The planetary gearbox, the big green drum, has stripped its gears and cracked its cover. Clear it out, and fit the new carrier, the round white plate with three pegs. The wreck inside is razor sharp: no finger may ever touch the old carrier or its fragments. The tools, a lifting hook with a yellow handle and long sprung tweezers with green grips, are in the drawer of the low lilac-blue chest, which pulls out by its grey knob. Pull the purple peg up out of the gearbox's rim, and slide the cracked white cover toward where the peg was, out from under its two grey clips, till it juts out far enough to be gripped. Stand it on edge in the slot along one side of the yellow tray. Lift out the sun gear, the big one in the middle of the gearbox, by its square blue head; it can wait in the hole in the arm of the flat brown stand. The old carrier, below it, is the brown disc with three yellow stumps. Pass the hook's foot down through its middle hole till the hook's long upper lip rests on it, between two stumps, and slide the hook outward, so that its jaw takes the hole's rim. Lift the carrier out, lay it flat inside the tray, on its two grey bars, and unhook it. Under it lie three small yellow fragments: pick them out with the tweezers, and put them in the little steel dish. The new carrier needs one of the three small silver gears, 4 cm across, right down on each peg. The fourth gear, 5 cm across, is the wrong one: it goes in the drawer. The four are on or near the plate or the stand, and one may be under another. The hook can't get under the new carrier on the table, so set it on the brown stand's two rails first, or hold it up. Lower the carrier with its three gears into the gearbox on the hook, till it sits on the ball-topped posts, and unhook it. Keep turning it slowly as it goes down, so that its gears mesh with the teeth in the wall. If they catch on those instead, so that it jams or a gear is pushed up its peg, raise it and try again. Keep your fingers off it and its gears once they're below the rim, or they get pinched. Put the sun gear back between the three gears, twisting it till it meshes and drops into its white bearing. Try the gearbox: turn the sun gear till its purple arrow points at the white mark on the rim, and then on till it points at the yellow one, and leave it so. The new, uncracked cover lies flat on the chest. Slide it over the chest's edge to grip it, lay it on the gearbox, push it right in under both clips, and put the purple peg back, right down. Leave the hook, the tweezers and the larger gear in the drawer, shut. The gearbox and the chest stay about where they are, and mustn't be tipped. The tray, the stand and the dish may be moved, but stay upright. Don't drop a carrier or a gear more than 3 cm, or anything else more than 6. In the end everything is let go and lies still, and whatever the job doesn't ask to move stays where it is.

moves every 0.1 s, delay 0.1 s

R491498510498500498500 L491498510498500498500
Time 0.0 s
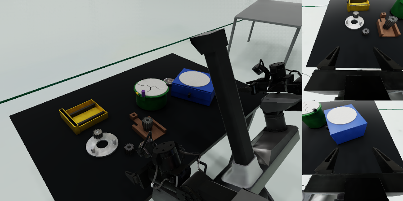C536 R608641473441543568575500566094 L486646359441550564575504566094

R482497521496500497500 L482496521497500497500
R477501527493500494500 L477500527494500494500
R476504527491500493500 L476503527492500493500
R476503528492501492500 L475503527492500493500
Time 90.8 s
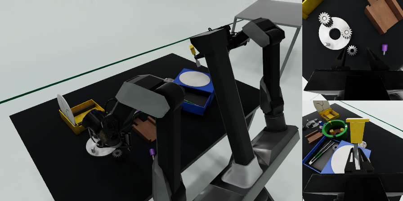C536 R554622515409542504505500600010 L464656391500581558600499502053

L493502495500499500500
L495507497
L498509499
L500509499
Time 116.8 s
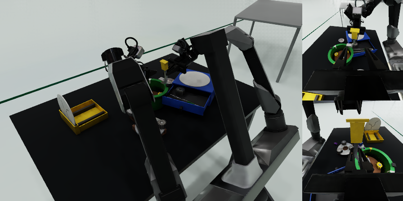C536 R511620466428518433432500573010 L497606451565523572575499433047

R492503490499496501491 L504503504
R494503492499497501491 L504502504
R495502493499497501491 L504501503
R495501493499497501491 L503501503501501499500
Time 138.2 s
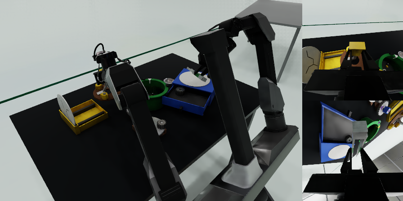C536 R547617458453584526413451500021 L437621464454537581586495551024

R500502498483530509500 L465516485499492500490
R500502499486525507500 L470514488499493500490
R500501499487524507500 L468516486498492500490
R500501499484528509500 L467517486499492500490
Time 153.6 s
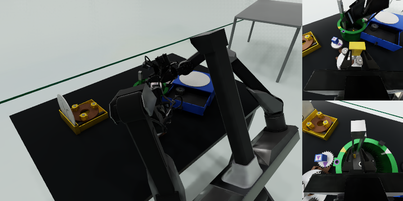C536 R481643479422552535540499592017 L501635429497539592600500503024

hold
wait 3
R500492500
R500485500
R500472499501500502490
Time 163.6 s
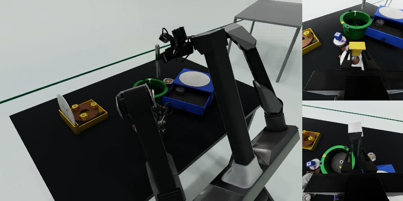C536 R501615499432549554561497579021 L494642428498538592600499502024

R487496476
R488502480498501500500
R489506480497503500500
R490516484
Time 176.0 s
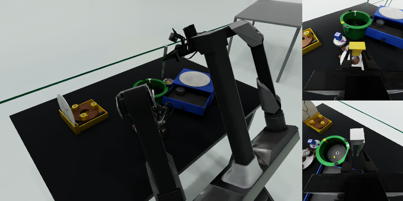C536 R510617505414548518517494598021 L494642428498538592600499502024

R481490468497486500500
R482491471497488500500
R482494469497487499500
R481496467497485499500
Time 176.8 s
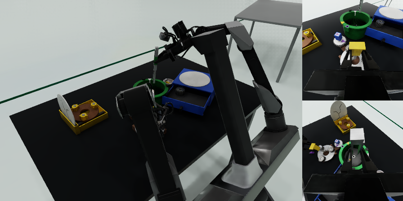C536 R498614481415550483482502598021 L494642428498538592600499502024

R499530488499497499500
R505534491
R506527494
R506520497
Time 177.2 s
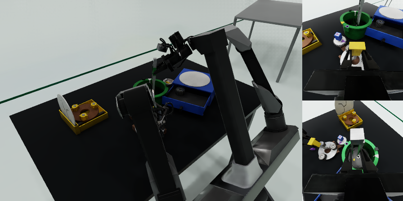C536 R498627477417551480478503598021 L494642428498538592600499502024

R505515499
R504510499
R502508500
R501506501
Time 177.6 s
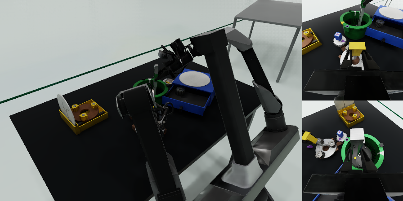C536 R499633476416551480479503598021 L494642428498538592600499502024

R501506501
R501507500
R501507500
R501506501
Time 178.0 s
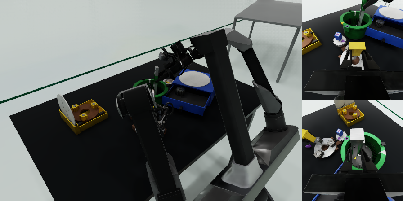C536 R500635476416551480479503598021 L494642428498538592600499502024

R501505501
R500503501
hold
hold
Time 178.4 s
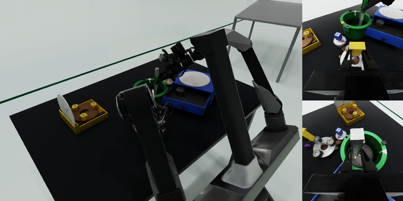C536 R500636476416551480479503598021 L494642428498538592600499502024

hold
hold
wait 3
R499504500500505497500
R498508499501509495500
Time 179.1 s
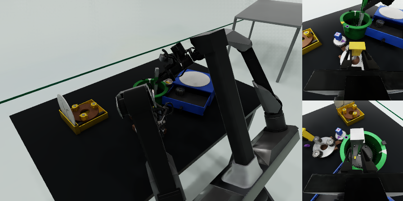C536 R500637477416552483482502598021 L494642428498538592600499502024

R498506496500506496500
R499506495
R500507498499502499500
R500506498
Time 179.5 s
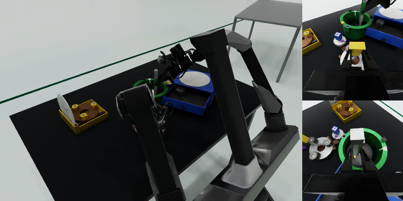C536 R499639476417554488487502599021 L494642428498538592600499502024

R500506498
R500506498
R500505499
R500503499500500499490
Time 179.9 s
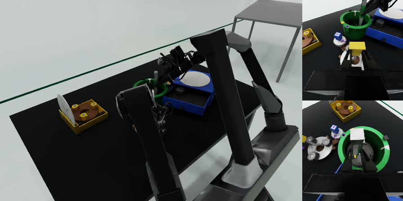C536 R499641476417555488488503599021 L494642428498538592600499502024

R500501499500500499490
R500501499500500500493
R500501499500500500493
R500500499500501499493
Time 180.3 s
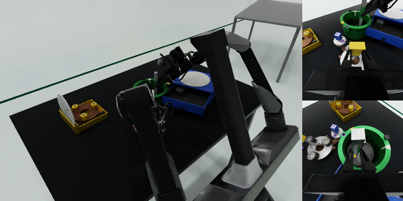C536 R499642476417555488488503599017 L494642428498538592600499502024

hold
hold
hold
hold
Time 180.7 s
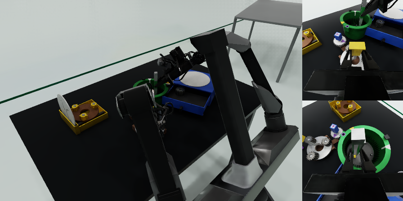C536 R499642476417555489488502599017 L494642428498538592600499502024

R500493500
R500486500
R499472501
R499458502
R498442503500500504490
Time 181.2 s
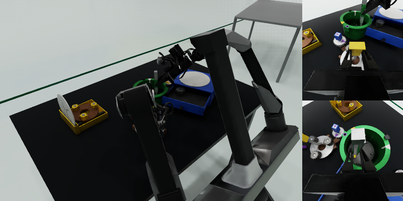C536 R500636475420558488488504599017 L494642428498538592600499502024

R498434503500500504490
R498441505501501504490
R499451506501501503490
R504471516502505502490
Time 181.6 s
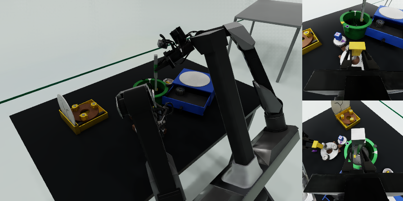C536 R500615476418557488488503599017 L494642428498538592600499502024

R507484525503509503490
R512499532504512501490
R514502537505513501490
R515500538505513502490
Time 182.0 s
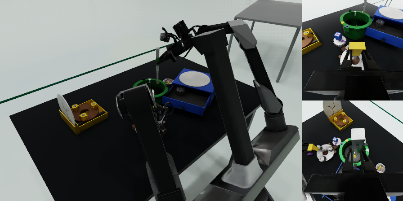C536 R503614487417556502501498600017 L494642428498538592600499502024

R516503537505512502490
R516505536505512502490
R516507536504512501490
R510503523503508501490
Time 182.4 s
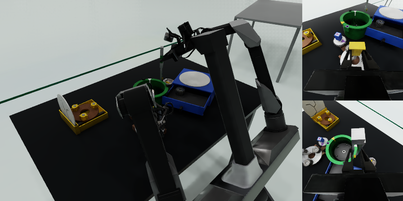C536 R508618501419555518517493598017 L494642428498538592600499502024

R510504524504508501490
R512506529504510502490
R516510536504512501490
R510505523503507501490
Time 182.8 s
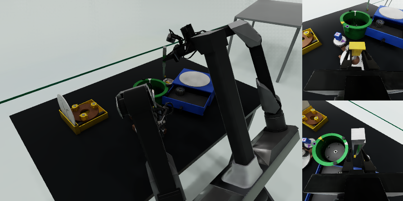C536 R512622511422554531529489595017 L494642428498538592600499502024

R510507522504508501490
R512510527505510502490
R515515532504512501490
R510510522503508500490
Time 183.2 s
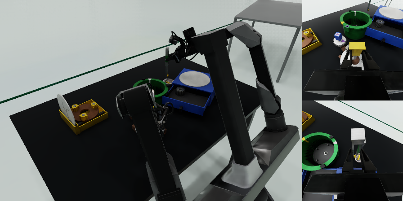C536 R517626521426551543541484590017 L494642428498538592600499502024

R507511517503506500490
R506513516503506501490
R507515516502507500490
R505512512501505500490
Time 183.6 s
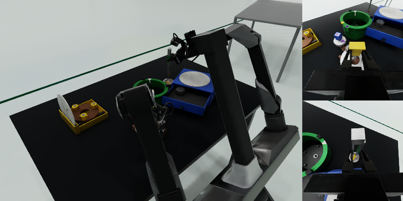C536 R520631527430550551548482586017 L494642428498538592600499502024

R502510506502503500490
R500509503503502499490
R499508501503501499490
R498507499
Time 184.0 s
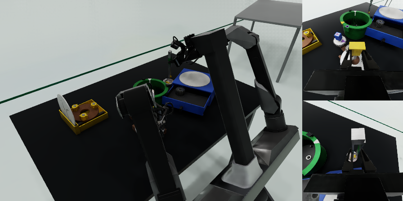C536 R520634528432549554551479583017 L494642428498538592600499502024

R498507499502499499490
R499507500503499499490
R499506500
R499504500
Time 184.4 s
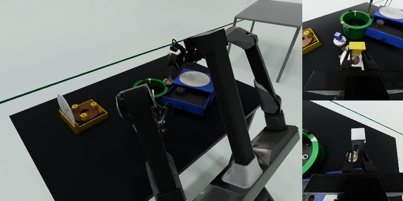C536 R520637528432549555551477583017 L494642428498538592600499502024

hold
R499498501
R499498501
R499498501
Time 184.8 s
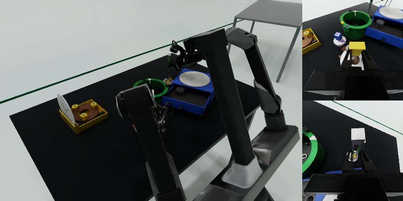C536 R520638528432549555550477583017 L494642428498538592600499502024

R499498501
hold
hold
R497503497501501499490
R495506496502501498490
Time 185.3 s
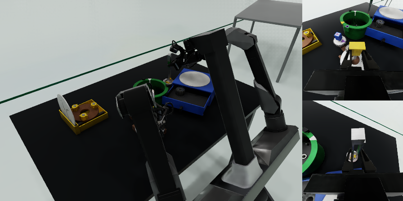C536 R520638528433548556551475582017 L494642428498538592600499502024

R495508495
R498509497 L499497499
R499509498 L498495499501500498490
R500507499 L498494499
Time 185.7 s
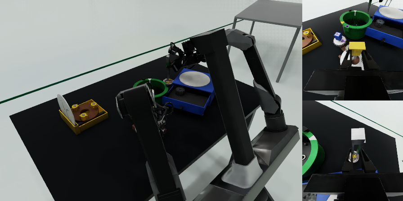C536 R518640527433548557551474582017 L494642428499539592600498502024

R500508499 L497493500501500498490
R500508500 L497491500502500498490
R500507500 L497491500
R501505500 L498491501
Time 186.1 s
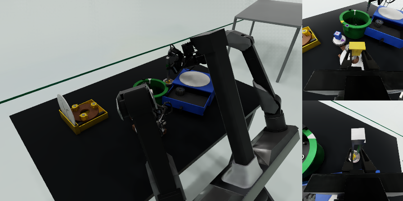C536 R518642527433548557551474582017 L494642427500540592600496501024

R501503500 L498492502
R501503500 L498492502503500499490
R501503500 L498491502503500499490
R501503500 L498492502
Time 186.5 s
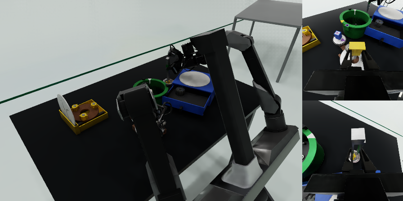C536 R518642527433548557551474582017 L494642427501540592600495501024

R501503500 L498492502503499500490
R501503499 L499493502
R501502500 L499493502
L499494502
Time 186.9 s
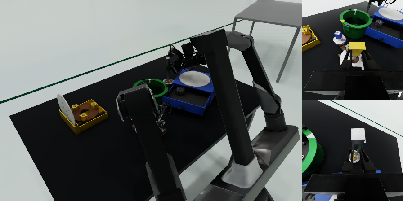C536 R518642527433548557551474582017 L494642427500540592600495502024

L499494502
L499494502
L499495502
L499495502
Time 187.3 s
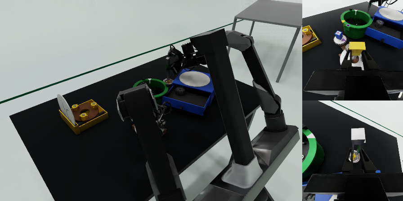C536 R518642527433548557551474582017 L493642427499540592600495503024

L500496502
L501496501
L501496501
L501497501
L501498501
hold
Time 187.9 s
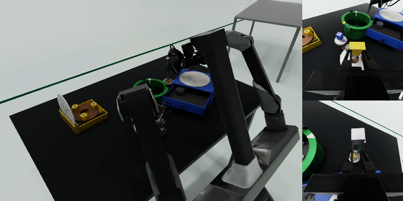C536 R518642527433548557551474582017 L493641428499539592600495503024

hold
hold
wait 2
R500501499501500499514 L500491500
L500481500
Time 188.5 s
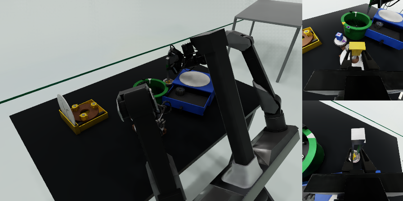C536 R518642527433548557551474582020 L493640428500540592600495502024

R500501499500500500496 L499470501
R498497500501500501490 L497465502503499501490
R497492501501500502494 L497460505504499501490
R498493501 L498459507504498502490
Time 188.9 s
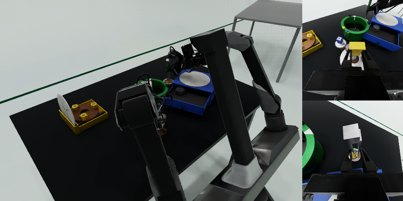C536 R519645526434550556550473582021 L494630428500540592600495502024

R499494501 L498458512504498502490
R499496501 L498459517505498501490
R499497501 L498471514504498500490
R499497501 L499477519
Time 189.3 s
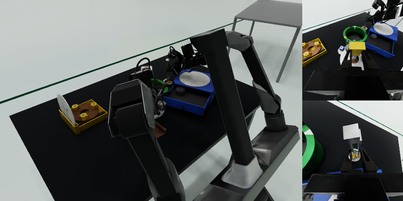C536 R518644526434550556550473582021 L493616433497535594600496504024

L500481525500498500490
L500486523
L500489527
L500494533498499500490
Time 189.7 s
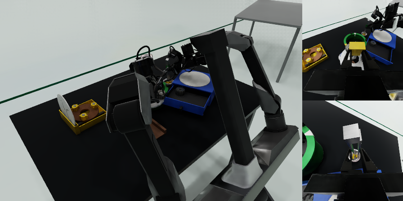C536 R518644526434549557550473582021 L493610441496534594600496506024

L500497528
L501498530499498500490
L501501534
L501501529
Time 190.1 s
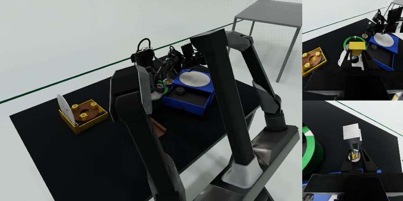C536 R518644527434549557550473582021 L493608453494536593600497508024

L502503530499498499490
L501505534498498499490
L501503529
L501504529499498500490
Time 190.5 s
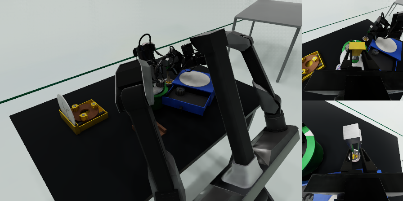C536 R518644527434549557550473582021 L493609464493536593600496509024

L501506533498497500490
L501504528
L502505527
L502506526499498499490
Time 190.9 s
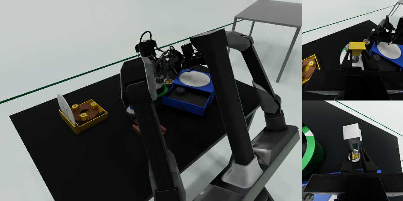C536 R518644527434549557550473582021 L493611475491538592599497511024

L500505526
L500504516
L500506510
L498507508
